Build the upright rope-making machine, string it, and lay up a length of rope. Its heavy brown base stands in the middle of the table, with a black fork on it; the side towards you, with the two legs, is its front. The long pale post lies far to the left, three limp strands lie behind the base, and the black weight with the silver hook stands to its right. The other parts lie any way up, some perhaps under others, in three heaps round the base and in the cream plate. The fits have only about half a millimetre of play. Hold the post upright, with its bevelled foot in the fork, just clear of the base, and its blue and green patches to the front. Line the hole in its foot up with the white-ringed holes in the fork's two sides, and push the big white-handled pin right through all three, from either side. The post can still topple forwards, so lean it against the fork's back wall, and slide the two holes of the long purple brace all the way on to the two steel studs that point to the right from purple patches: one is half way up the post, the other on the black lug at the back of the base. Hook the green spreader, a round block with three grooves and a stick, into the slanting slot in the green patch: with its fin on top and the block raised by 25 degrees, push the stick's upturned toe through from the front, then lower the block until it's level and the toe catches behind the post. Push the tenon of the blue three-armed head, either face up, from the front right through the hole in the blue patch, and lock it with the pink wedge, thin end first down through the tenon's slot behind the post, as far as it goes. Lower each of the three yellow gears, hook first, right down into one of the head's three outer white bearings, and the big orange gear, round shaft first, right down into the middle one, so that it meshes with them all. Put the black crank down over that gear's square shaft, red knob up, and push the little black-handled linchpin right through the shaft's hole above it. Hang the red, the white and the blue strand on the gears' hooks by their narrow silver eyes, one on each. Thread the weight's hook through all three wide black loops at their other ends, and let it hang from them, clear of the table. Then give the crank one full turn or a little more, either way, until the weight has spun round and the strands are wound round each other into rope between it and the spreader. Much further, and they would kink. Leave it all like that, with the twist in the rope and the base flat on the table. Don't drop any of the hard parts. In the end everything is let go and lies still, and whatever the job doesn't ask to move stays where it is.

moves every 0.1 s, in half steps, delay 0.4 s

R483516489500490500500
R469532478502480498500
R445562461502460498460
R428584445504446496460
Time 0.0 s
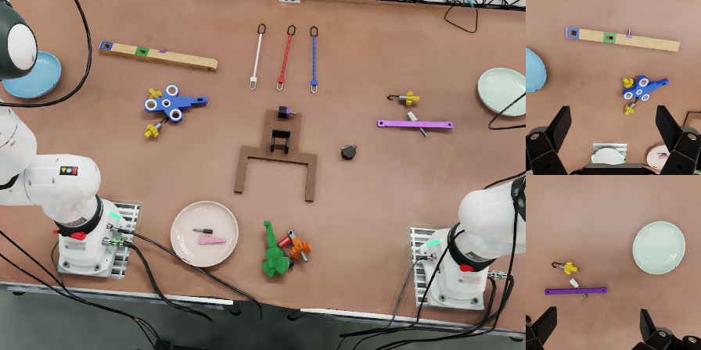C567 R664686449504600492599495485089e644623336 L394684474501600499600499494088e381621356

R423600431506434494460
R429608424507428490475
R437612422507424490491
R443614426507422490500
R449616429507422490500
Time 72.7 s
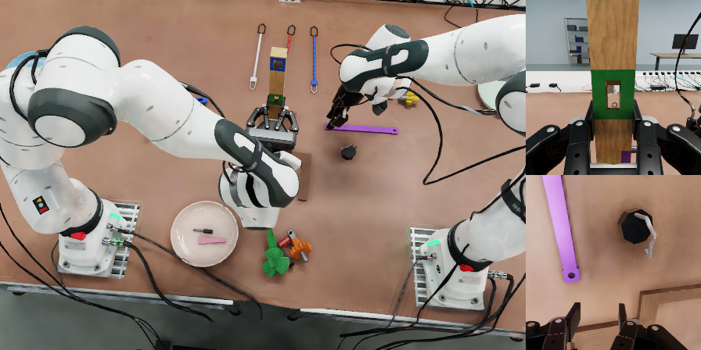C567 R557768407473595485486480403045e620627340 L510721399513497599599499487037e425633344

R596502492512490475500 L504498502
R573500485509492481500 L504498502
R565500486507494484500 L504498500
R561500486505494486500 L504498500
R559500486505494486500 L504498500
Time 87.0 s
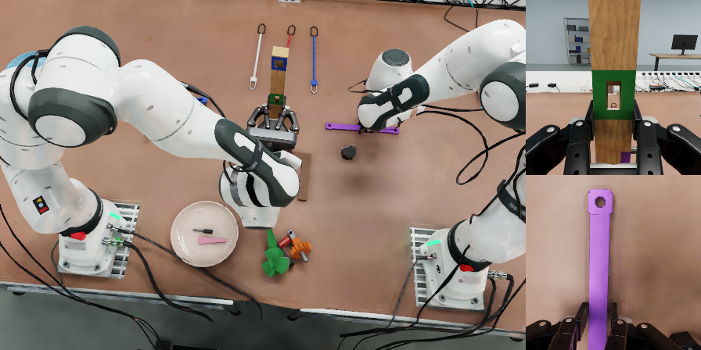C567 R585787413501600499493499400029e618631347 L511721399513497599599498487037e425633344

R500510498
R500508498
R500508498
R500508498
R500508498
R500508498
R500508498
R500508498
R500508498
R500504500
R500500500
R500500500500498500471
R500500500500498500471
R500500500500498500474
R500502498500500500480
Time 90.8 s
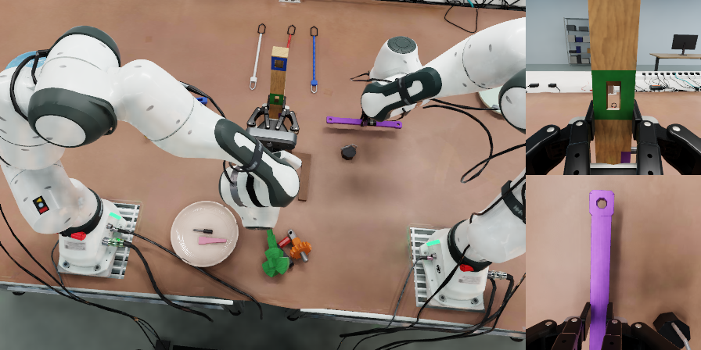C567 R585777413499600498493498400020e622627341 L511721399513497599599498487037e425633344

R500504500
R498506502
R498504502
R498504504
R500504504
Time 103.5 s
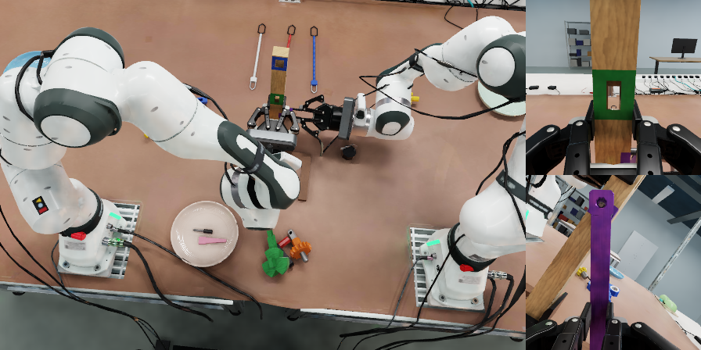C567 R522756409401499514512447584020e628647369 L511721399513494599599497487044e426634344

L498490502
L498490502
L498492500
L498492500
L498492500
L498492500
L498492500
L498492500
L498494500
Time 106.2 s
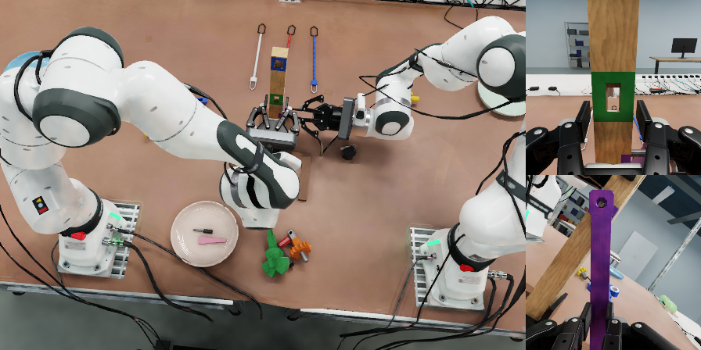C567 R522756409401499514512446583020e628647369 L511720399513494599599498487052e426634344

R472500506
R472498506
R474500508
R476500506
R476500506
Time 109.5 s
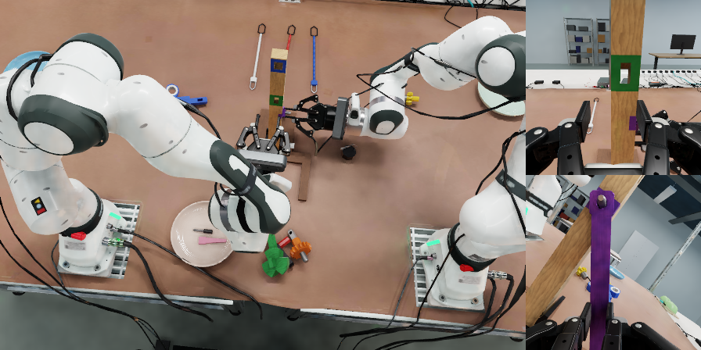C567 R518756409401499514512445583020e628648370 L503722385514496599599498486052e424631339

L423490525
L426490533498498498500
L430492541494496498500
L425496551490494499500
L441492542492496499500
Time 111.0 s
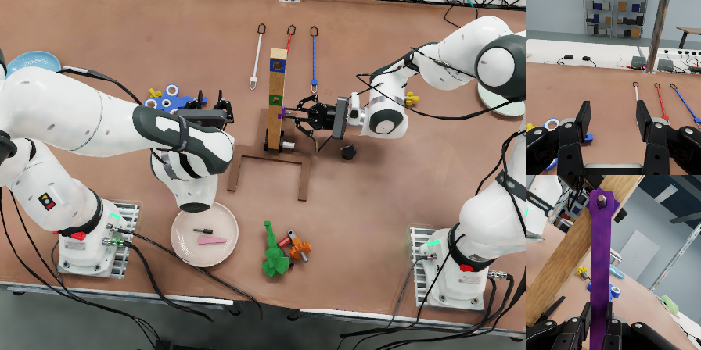C567 R518756409401500513511445583020e627648370 L463726409501521598600494500052e391618324

L462510569464486504500
L474506562468488506500
L472506570466486506500
L471512576464484504500
L478510568468488504500
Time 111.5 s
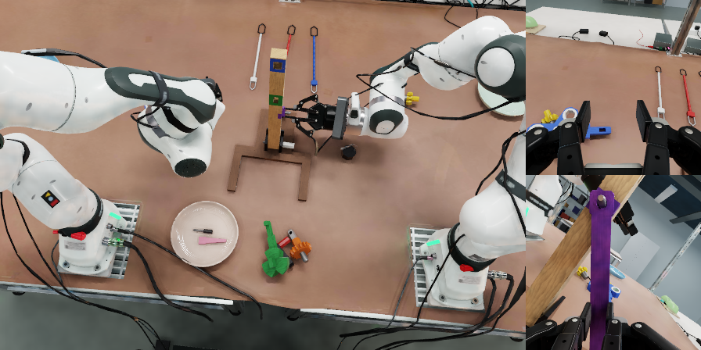C567 R518756409401500513511445583020e627648370 L453730420491542590599496512052e384617323

L475520574466486504500
L473530578462486506500
L482534569466488506500
L481542577462488506500
L477550582458486507500
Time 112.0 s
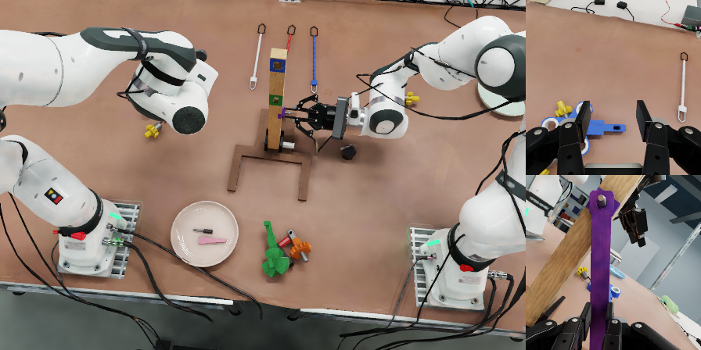C567 R518756409401500513511445583020e627648370 L445731431483560578597498522052e383617326

L483546573464490508500
L477550580462488506500
L473556582458488507500
L477552572464490506500
L473554574464490506500
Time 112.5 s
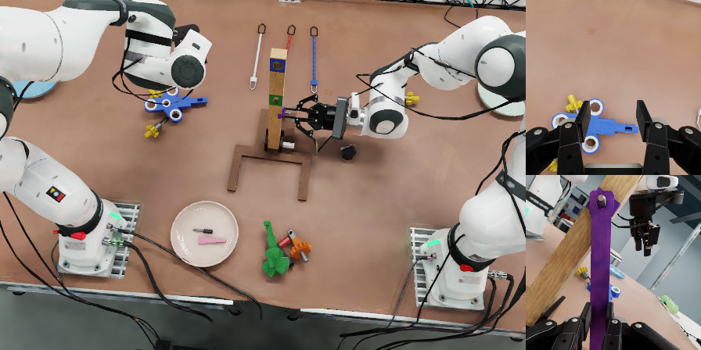C567 R518756409401500513511445583020e627648370 L439735440476574563595504531052e385617332

L472558568466490508500
L474556560466492508500
L475550554473494510500
L479546545475496510500
L482540535479496509500
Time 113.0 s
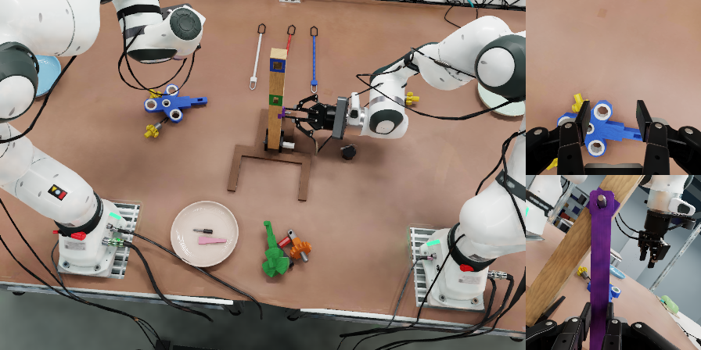C567 R518756409401500513511445583020e627648370 L432741450472585544592510538052e389619343

L486536529481498509500
L486532525482498507500
L487530523484500507500
L485530521484500507500
L485530521485500509500
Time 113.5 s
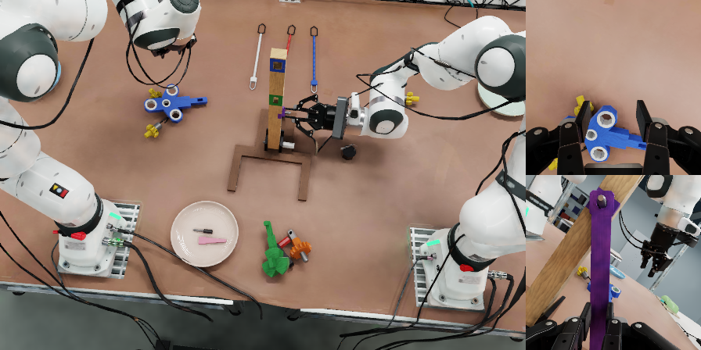C567 R518756409401500513511445583020e627648370 L428747457470590530589516542052e393622353

L485530519485500509500
L491526519487502509500
L495524516488502507500
L497520512488502507500
L497518510490504507500
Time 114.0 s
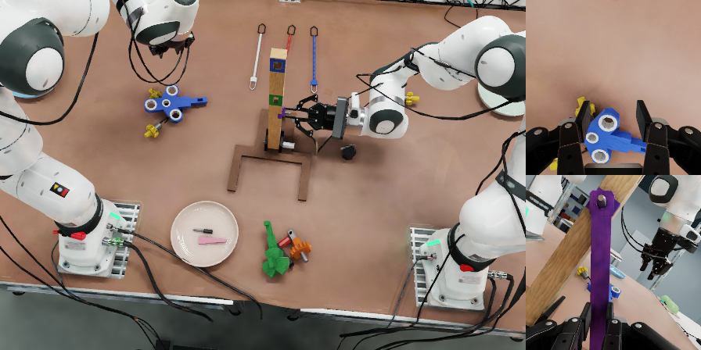C567 R518756409401500513511445583020e627648370 L426749458469592526588517543052e394623356

L495518510490504507500
L495518510490504507500
L497516510492502507500
L501514508494502504500
L502508504
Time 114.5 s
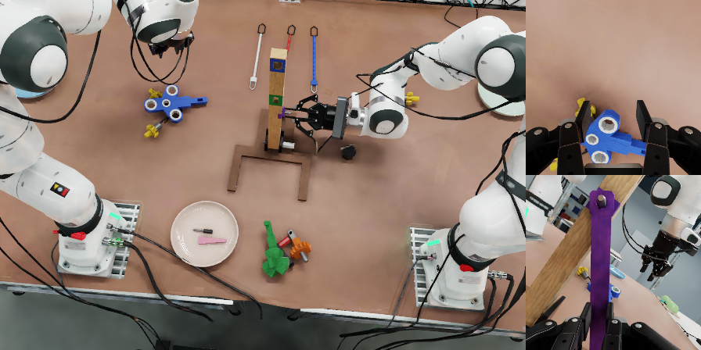C567 R518756409401500513511445583020e627648370 L425750459469592524588519543052e394624358

hold
L502496498
L502492496
L500492496
L498494494
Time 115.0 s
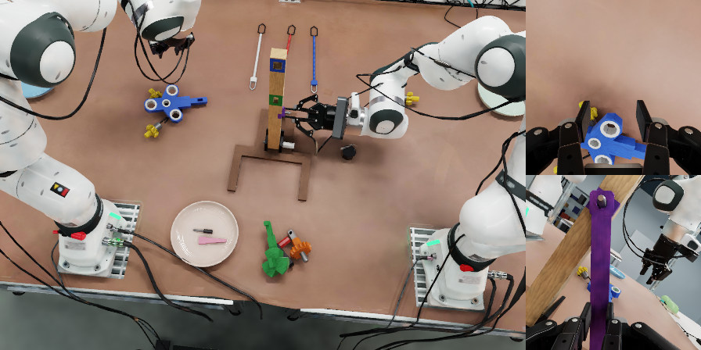C567 R518756409401500513511445583020e627648370 L424753461467592521588523541052e396626361

L498494494
L496494494
L498494494
L498494494
L498496494
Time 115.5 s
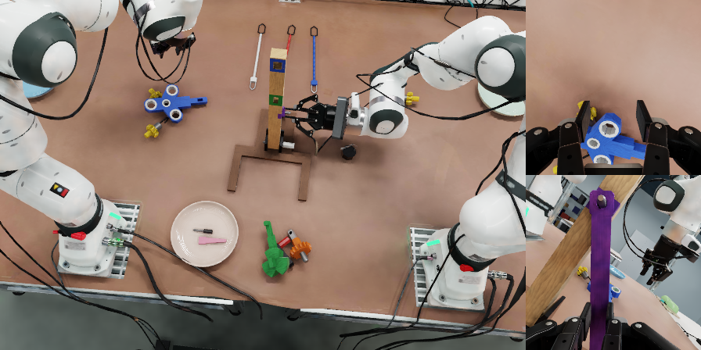C567 R518756409401500513511445583020e627648370 L425753461466592521588523541052e396626362

L498496494
L498500494
L498502494
L500502496
hold
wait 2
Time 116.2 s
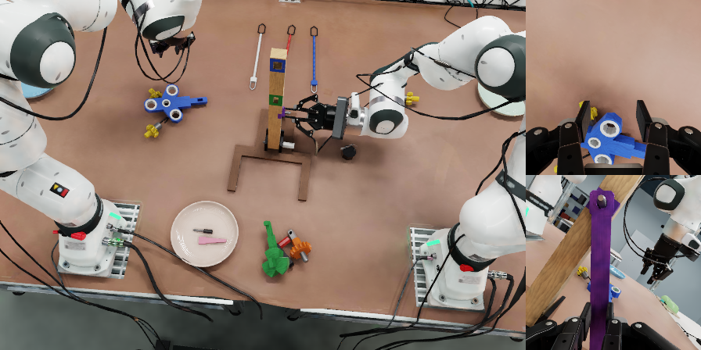C567 R518756409401500513511445583020e627648370 L425752461466592521588523541052e396625361

hold
R500500500500500500515
R500500500500500500515
R500500500500500500515
R502500502500500500506
R508502507
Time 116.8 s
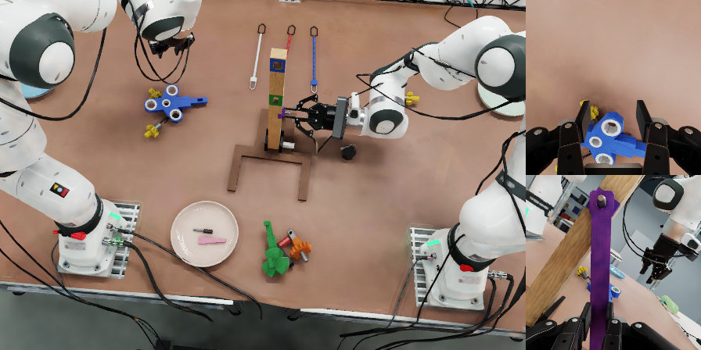C567 R518756409401500513511445583020e627648370 L424752460466592521588523541052e396625361

R511504509
R511502509
R511502509
R507500508
R504500504
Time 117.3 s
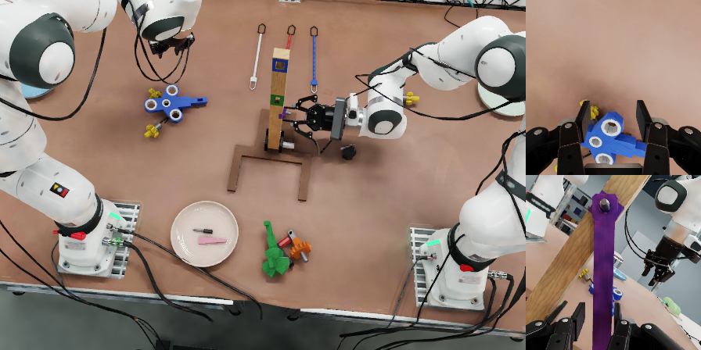C567 R516756408401500512510446583035e627648370 L424752460466592521588523541052e396625361

hold
R520498495
R542498491
R573494481
R600488469500496504500
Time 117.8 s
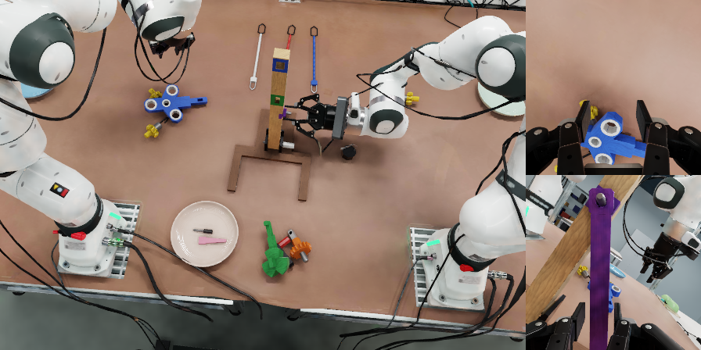C567 R518757410401500513511445583035e628648370 L425752460467592521588523541052e396625361

R616470440505486508500
R621456416507478510500
R616446396511472511500
R609442385511468513500e556458462
R600444377515462515500e550466467
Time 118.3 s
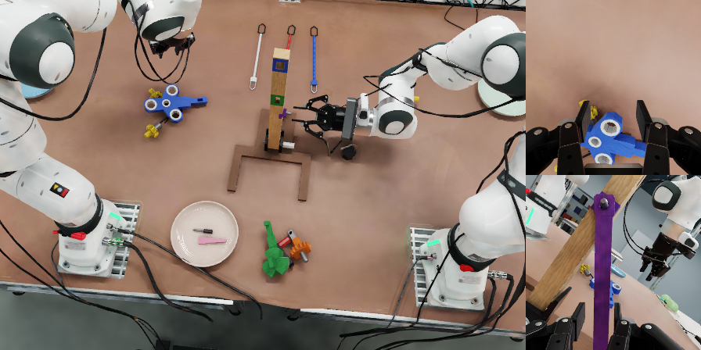C567 R529757407401499511509445583035e632646369 L425752460467592521588523541052e396625361

R598446375517460515500
R594452374519458519500
R590456372519456519500
R584462368522452523500
R580464367524450525500
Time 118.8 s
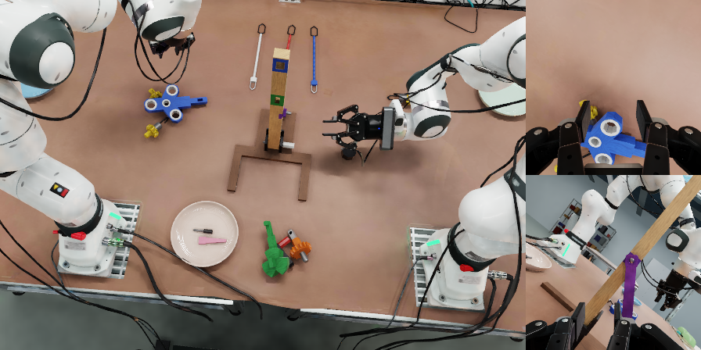C567 R550749388401491487495440580035e642642365 L425752460467592521588523541052e396625361

R575468365524444527500
R571472363526442528500
R563478366526438530500
R558484368526434532500
R546490369526430532500
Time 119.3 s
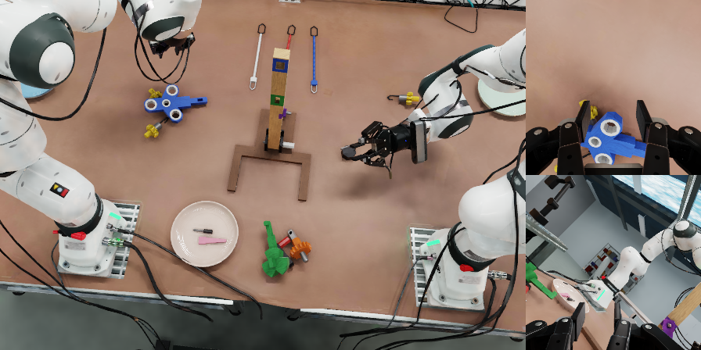C567 R567742362413483454478430568035e647640364 L425752460467592521588523541052e396625361

R536494369526428534500
R526500374526426536500
R520502376526426536500
R516506383524426537500
R513510385526428536500
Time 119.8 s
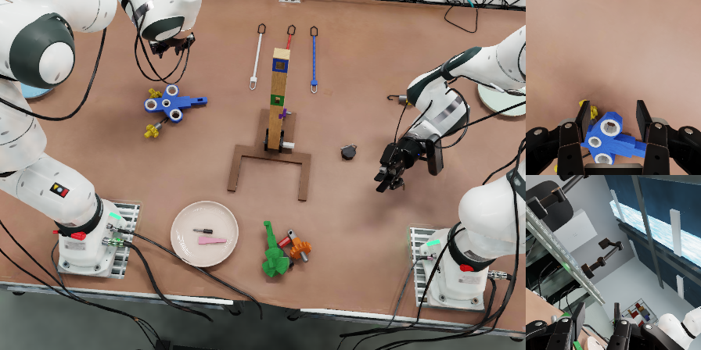C567 R580740337443481420465418545035e643640364 L425752460467592521588523541052e396625361

R507516389526428536500
R503518394526428536500
R499520398526426536500
R496520402526426536500e412474440
R490522408526426536500e412476434
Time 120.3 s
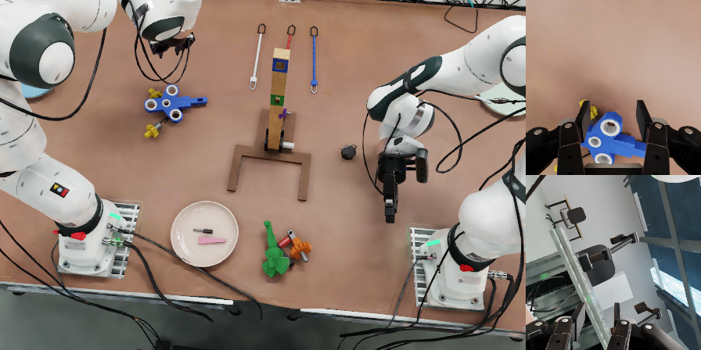C567 R583740317484486402466408519035e633639363 L425752460467592521588523541052e396625361

R484522413526426536500
R479524419526424536500
R473524424524424537500
R463526430522424537500
R456526435522426533500
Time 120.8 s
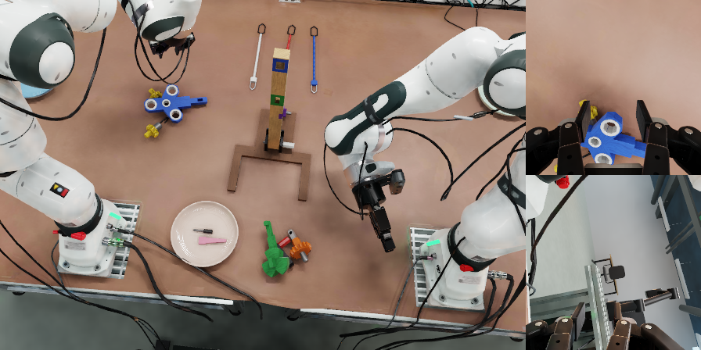C567 R582745296534505406482402489035e616637354 L425752460467592521588523541052e396625361

R446528437520426531500
R436528438518428531500
R426530441516428529500
R418532441516428527500
R408534446514428523500
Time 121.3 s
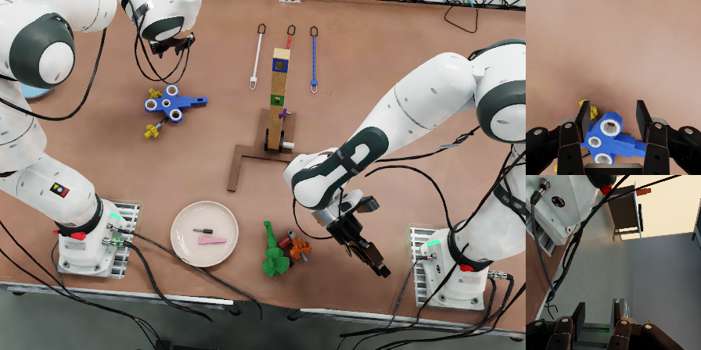C567 R578749284568528432509405471035e604636343 L425752460467592521588523541052e396625361

R402534448513430521500
R395532455513430519500
R389532461515430517500
R380532474517430515500
R373532482517430515500
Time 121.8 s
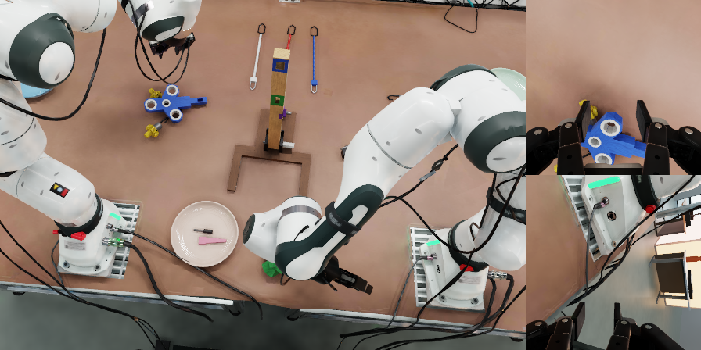C567 R566754277582552476543416466035e590639331 L425752460467592521588523541052e396625361

R361532493519432515500
R354532501517432515500e435584396
R351530516515436511500
R351528526515438509500
R356524537512446505500
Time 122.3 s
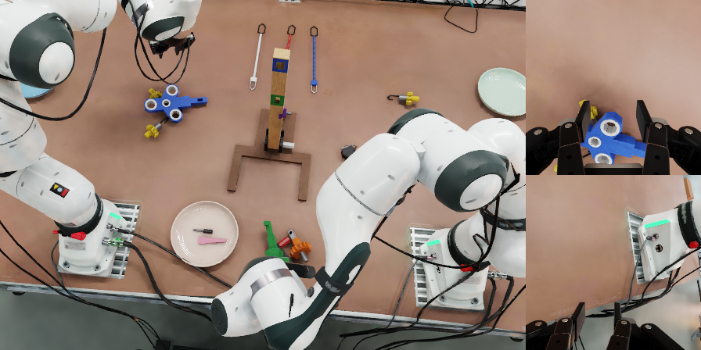C567 R545759274572565523569431480035e576650318 L425752460467592521588523541052e396625361

R362522543512450503500
R384520540508460499500
R406520534506468498500
R445520518504480494500
R474518504501488492500
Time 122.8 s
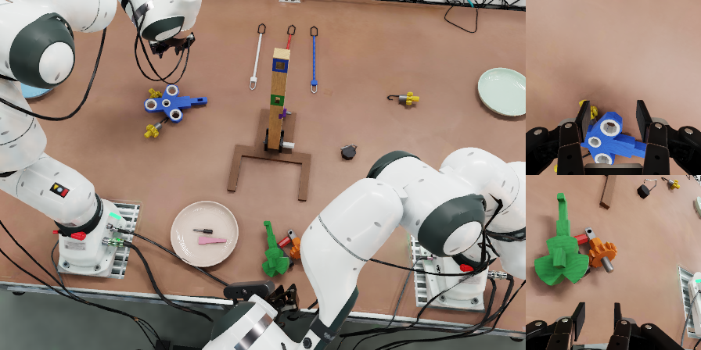C567 R514762281544568559583444503035e569660302 L425752460467592521588523541052e396625361

R493518492499492490500
R501516490499492490500
R503516490499492490500
R503516490499492488500
R503516492499494490500
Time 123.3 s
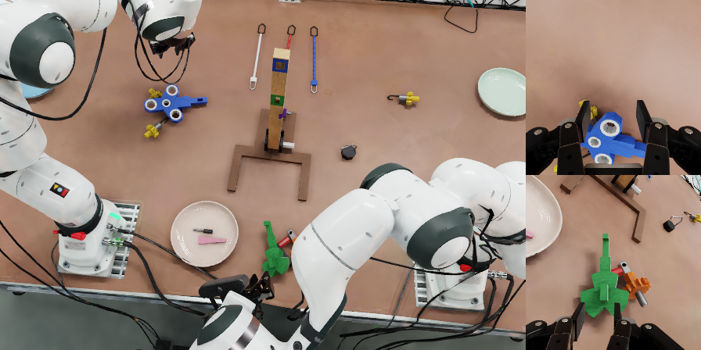C567 R501762287535567565584447509035e566664299 L425752460467592521588523541052e396625361

R502514494498498494500
R500508498
hold
R498496502
R500494502
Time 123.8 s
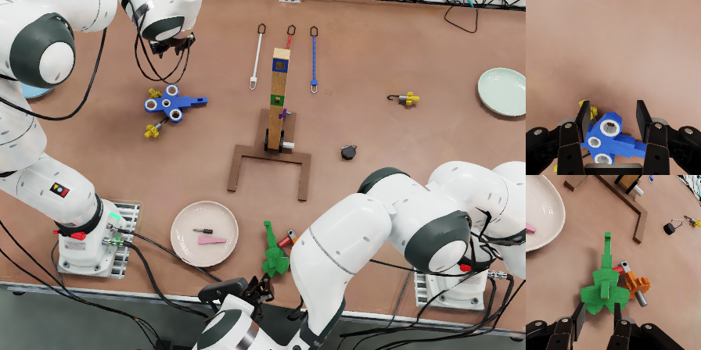C567 R502764285536566566581443512035e566666298 L425752460467592521588523541052e396625361

R502496500
R504496500
R504498500
R504498500
R504498500
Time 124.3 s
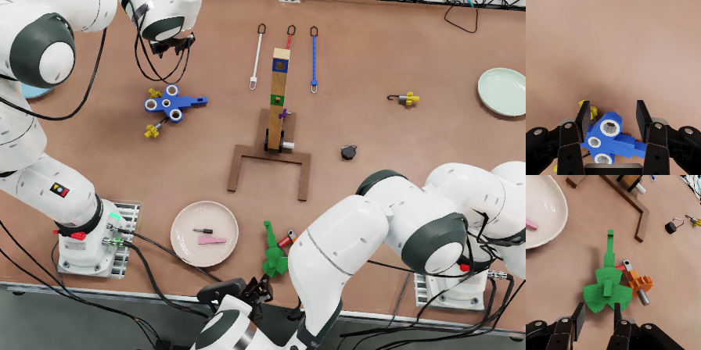C567 R501764285536566566581443512035e565667297 L425752460467592521588523541052e396625361

R504498500
R504498500
R504498500
R504498500
R504498500
R504498500
R504500500
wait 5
R511514511
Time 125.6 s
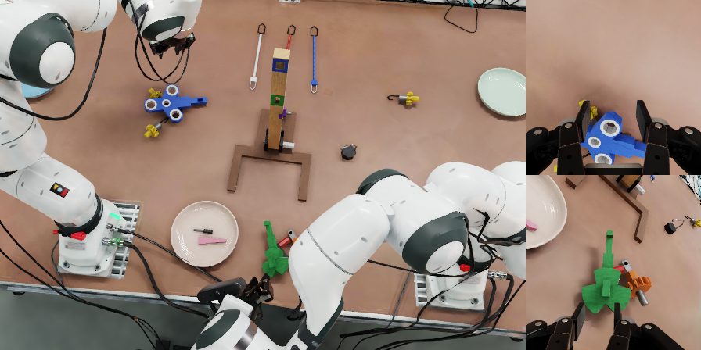C567 R502764285536566566581443512035e565667298 L425752460467592521588523541052e396625361

R522526523500500502500
R528538536
R533542544
R524532537
R518526533
R512520525
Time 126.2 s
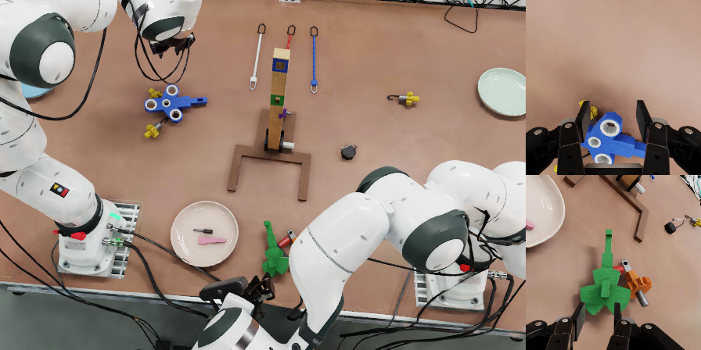C567 R504767288536566566581443512035e566666300 L425752460467592521588523541052e396625361

R507518522
R503514516
R501512516
R497512516504496504500
R497512516504496504500
